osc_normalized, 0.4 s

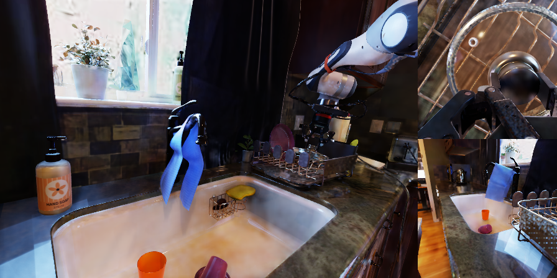R 547 -375 352, 1 30 -95, 87 46 16, 43. Camera 140 574 516, 76 -62 -18, -62 -78 8

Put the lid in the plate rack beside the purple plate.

[0.011, 0.000, -0.068, 0.006, 0.004, -0.007, 0.94]
